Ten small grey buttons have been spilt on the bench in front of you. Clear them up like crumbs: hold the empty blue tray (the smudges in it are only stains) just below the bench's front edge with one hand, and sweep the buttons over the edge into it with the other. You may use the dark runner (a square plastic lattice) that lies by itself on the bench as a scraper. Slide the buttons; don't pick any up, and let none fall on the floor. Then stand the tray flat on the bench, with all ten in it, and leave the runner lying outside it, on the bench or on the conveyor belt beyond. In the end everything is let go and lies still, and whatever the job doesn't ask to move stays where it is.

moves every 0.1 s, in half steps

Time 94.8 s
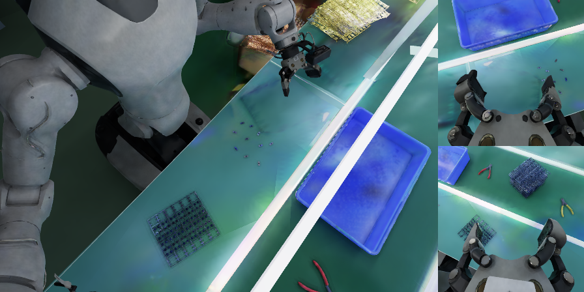C568 R465647206575561476471498404121e379651273 L569674369545560434418498442121e473659442

R508522509503506503500 L506502492506508498460
R514542520505510509500 L513504484510516497460
R522560532508512512500e472494513 L519506473515522493470
R523562533508514512500e464486510 L522508468518528493489
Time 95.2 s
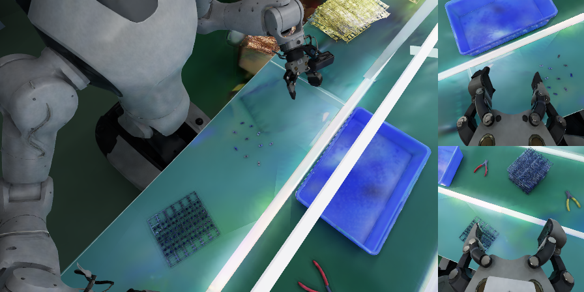C568 R468653209571564472464500407121e378652274 L570675367540564434413504450082e480659443

R518570534507512515500 L526510465520530493500
R520568533506512513500 L528508465521532490500
R523566533508514512500e488494502 L527508464521532490500
R524564537509514511500e488488495 L530508464522532492500e601466517
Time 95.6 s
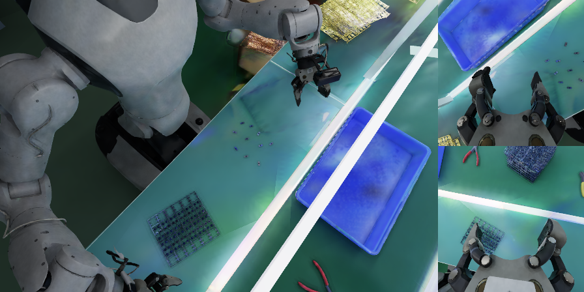C568 R473668215560573468452501412121e376651276 L576678359528572437404516476079e500657444

R518566534506512513500 L529506463521532490500e604456517
R520564533506512513500 L528508465522532489500
R526562533508514512500 L527510467522532492500
R526560533509514511500e518502487 L528508465522532492500e592450488
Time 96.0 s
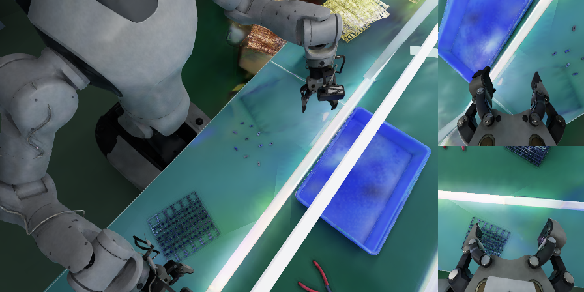C568 R477681221550580465442500418121e378652275 L580680352518580443403524502079e519649444

R527562535509514511500e520500486 L531506466521530490500e591444486
R520562530506512513500 L531508468522530489500
R522562532508512512500 L530514464522530492500
R526562533508514509500 L533518459522532492500e563468444
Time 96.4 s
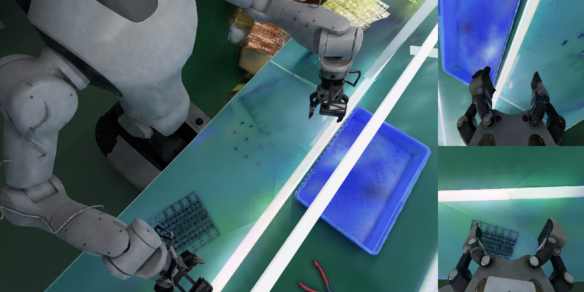C568 R481694227539585464434498425121e383654274 L586683346511587453408527528079e534641437

R527562535508512509500 L535530455519530492500e572442455
R526560533508510509500e535508494 L537538460518526490500
R517538520504506505500e518496487 L525526484513514494500
R513530515501504504500 L520522486510510497500
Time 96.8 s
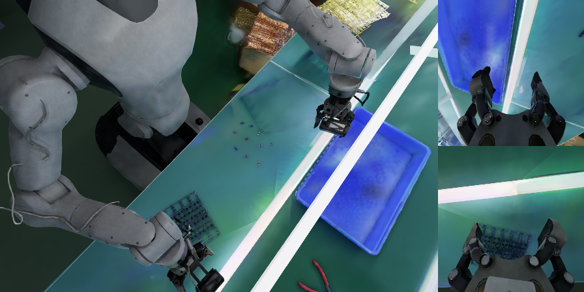C568 R485704232532588465429498430121e389656274 L591690339508591460415527544079e544632429

R510532515502506506500 L521526482509512495500e532458470
R512536521504506505500 L523528483510512494500
R512526514 L518518490507508496500
R509520511503502503500e512498492 L510514487504506499500
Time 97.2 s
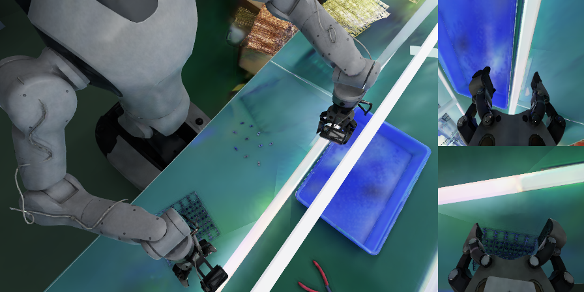C568 R487709234529589465427497432121e392658275 L594694336508593464418527551079e549627424

R508518509e509494489 L511514488506506498500
R507514505500502503500 L509512489504506499500
R504512505 L506510492503504497500
R505510506501502502500 L508508494503504497500
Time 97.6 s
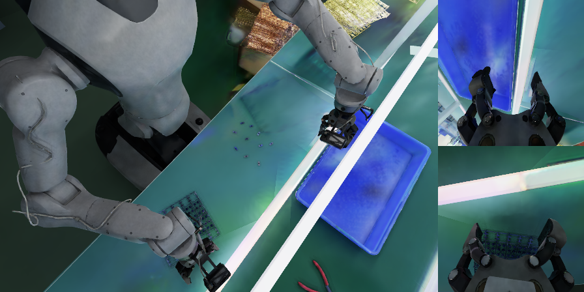C568 R488712236527590465426496433121e394657274 L596697334508594466421526555079e551624420

R502512506 L504508492e511480485
R504512507501502502500 L506508492503504500500e513476484
R505512506 L509508498504504499500
R504508505 L506504498
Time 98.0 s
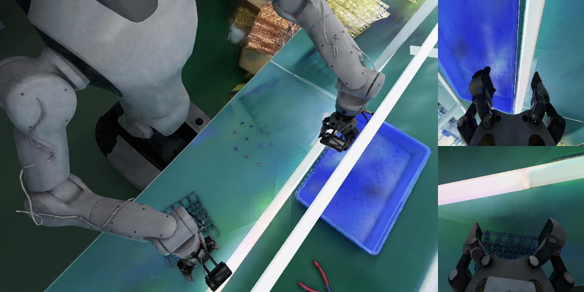C568 R489714237525590466425496434121e395658274 L597698333507594467422526557079e552621417

hold
Le504486499
Le504486499
L505498503
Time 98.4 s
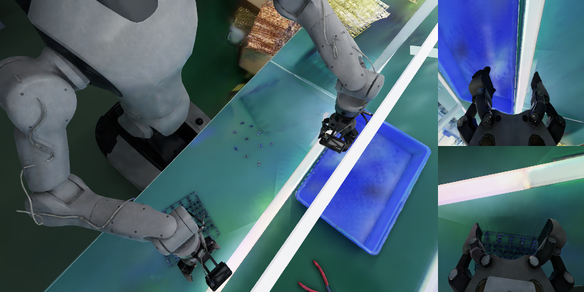C568 R489714237525590466425496434121e395658274 L597698333507594468423526558079e553620416

L503500503
hold
hold
hold
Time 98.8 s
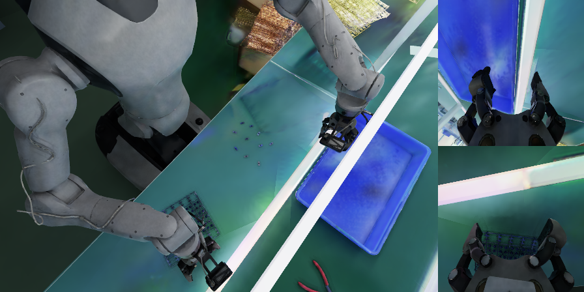C568 R489715237525590466425496434121e395658274 L597699333507594468422526558079e553619417

hold
hold
hold
hold
R498504501
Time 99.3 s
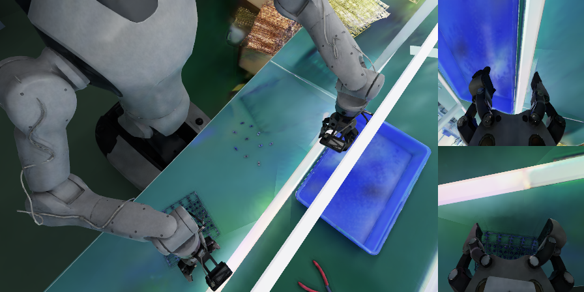C568 R489715237526590465425496434121e395658274 L597699333507594468422526558079e553619417

R498510501
R497512503
R497514503
R498514504
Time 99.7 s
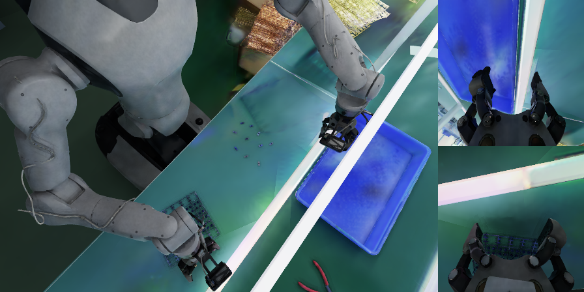C568 R489716236526590465425496434121e395659275 L597699333507594468422526558079e553619417

R498512504
R498512504
R500512503
R498510504
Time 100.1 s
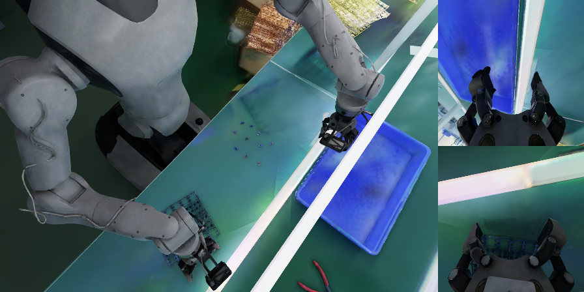C568 R489718237525590465425496434121e395659276 L597699333507594468422526558079e553619417

R498510504
R500514503
R500512503
R498512504
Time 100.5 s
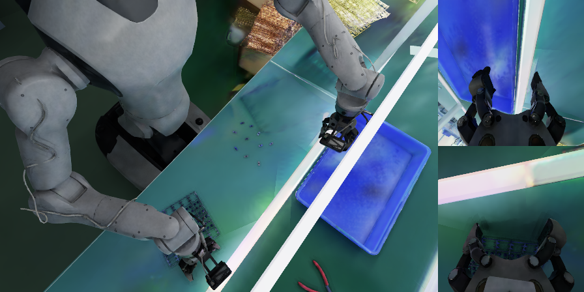C568 R489720237525590465425496434121e396660276 L597699333507594468422526558079e553619417

R498512504
R498510504
R495514504
R500500500500500500500
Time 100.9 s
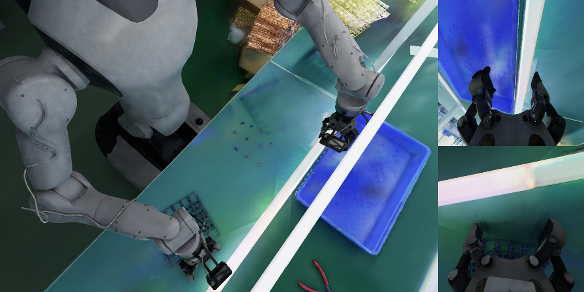C568 R490721236527590464425496434122e396660277 L597699333507594468422526558079e553619417

R500500500
hold
hold
hold
hold
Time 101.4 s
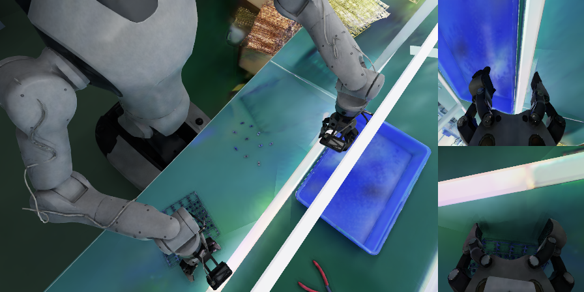C568 R490720236526590464425496434122e396660277 L597699333507594468422526558079e553619416

R494500508 L502512496500500500476
R487500516 L502524493500500500476
R476500531501498502500 L501540489502500499485
R468500543501496502500 L498550486e501502467
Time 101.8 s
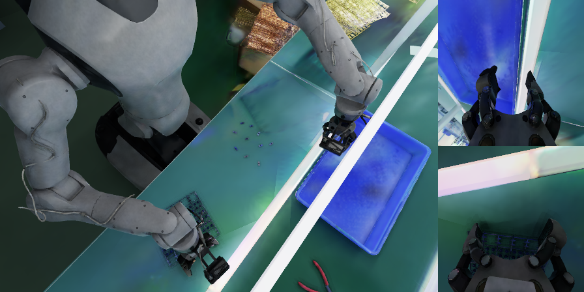C568 R487720241526590466426496433122e392660278 L598704331508594467422527557056e553621413

R463498552501496502500 L496554485e501500465
R460500558501496502500 L501548489
R460500561500494500500 L501540489
R460500561500494500500 L499536490
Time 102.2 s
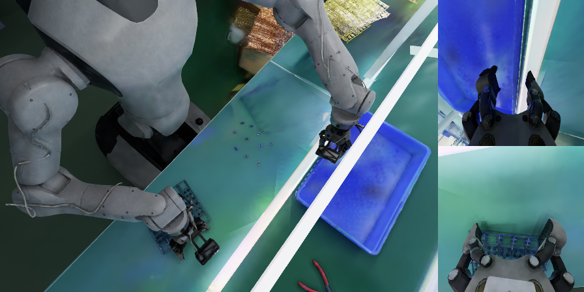C568 R480720253527590467428496431122e383659281 L598712328508594467422526557056e553622408

R458500559500494500500e453500537 L499524496501498502460
R460502561500494500500e454500542 L497510500501498502460
R459504566503496500500 L497490500500500500460e507480502
R461502565501496502500 L497474500500500500477e511472507
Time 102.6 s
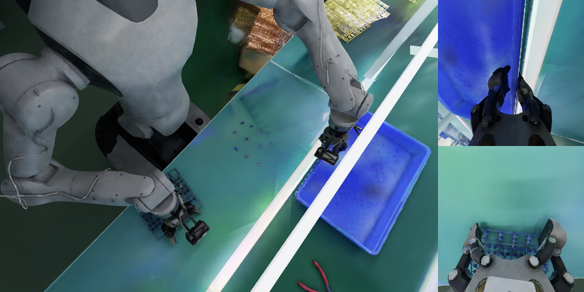C568 R473720263528590468430497429122e376658287 L597713328507594467421526556009e552621406

R460500558 L502462514502504499492
R463500555500496500500e461496549 L502460524502504499495
R470502542e467500554 L501466538500506497495
R474504538 L498470547499510498495
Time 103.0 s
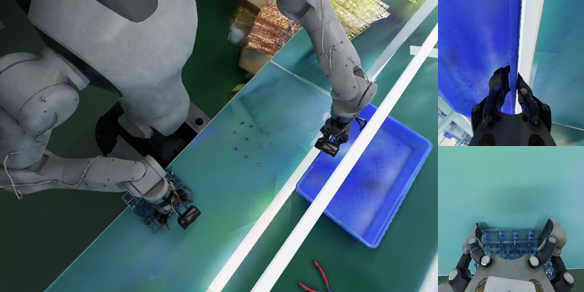C568 R465720274528590468432496427122e368657294 L596706334506595468424525560006e554616414

R487490516 L497482558499512498495e504466554
R497480500 L496490561499512498495e501464551
R500462484496496498500e492500512 L498494562500512497495
R496450477495494497500e486494512 L496494561500512497495
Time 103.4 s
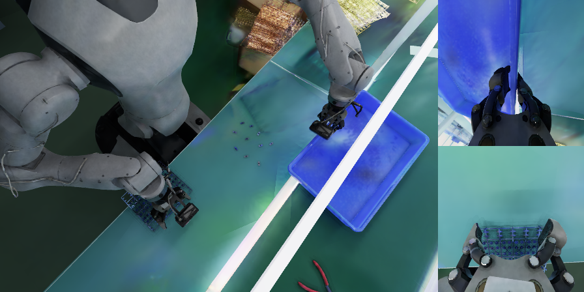C568 R464715274529590468433495426122e366655295 L594705348503595468430525567006e554611425

R490448479490490495500 L495494559499512498495
R486448478485484495500 L495494556499510498495
R488468486489488496500 L502494533
R489482491492492496500 L501494526499506498495
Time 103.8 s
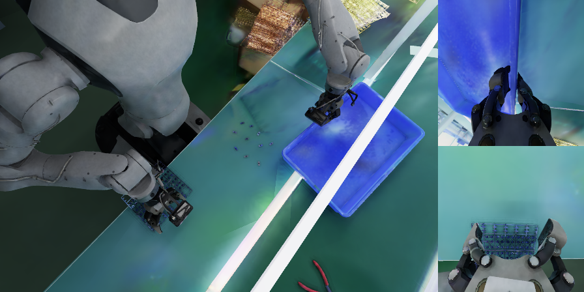C568 R462708271535587464438492422122e361651294 L593706358501595468434525571006e552608432

R492484491492490496500 L498492525497508500495e497478518
R492484491493490498500 L502494533499506498495e497476518
R495490494496494498500 L505494525
R497494497 L502494514499504498495
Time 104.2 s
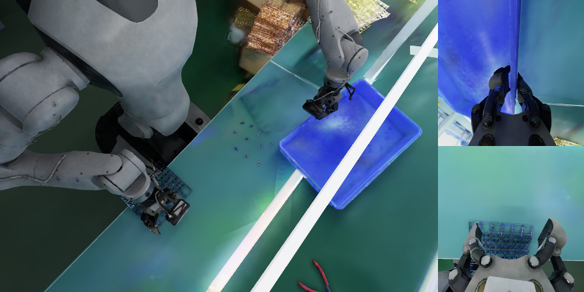C568 R461705269538584462443490419122e358647294 L592705364500595468437525574006e552605435

L502494512
L503494510499504498495
L505494509
L502494506
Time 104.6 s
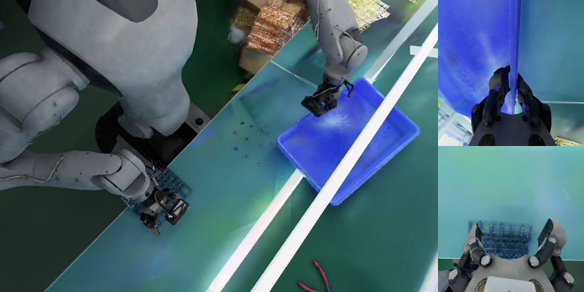C568 R461705269539584462443490419122e357647294 L591705367498595468439524575006e551604437

L504494507497502497495
L504496507e501486502
L504496505e502486499
L504494499
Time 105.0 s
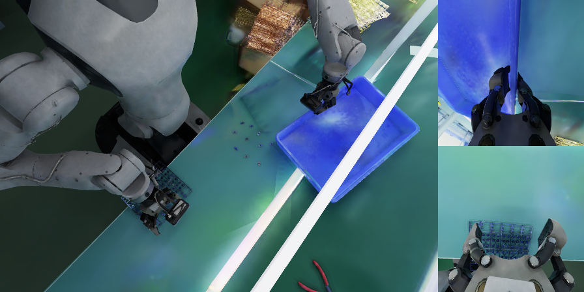C568 R461705269539584462443490418122e357647294 L591706369499595468440525576006e551602438

L505492493
L505494493
L503494495
L503496495
L503496497
L503496497
hold
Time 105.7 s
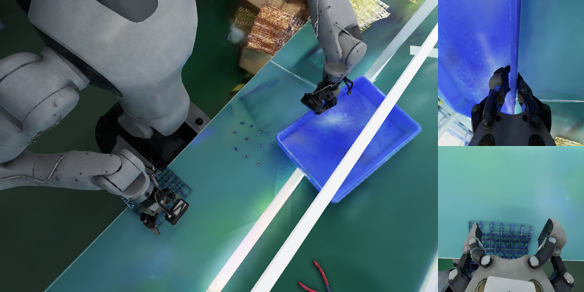C568 R461705269539584462443490418122e357647294 L591705368499594467440526576006e550602439

hold
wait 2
R489508483501504502500 L487500519
R479516466505508503500 L477500538
R470522449508510504500 L468502556
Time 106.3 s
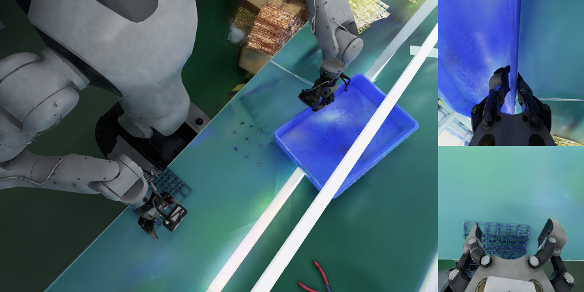C568 R459707265537586464441492420122e357646294 L589704373499594466440527575006e548601443

R468524443508512504500 L464504559
R464526442508512506500 L461504559
R465526443508512506500 L461504559
R465528443507512505500 L461506559501498502495
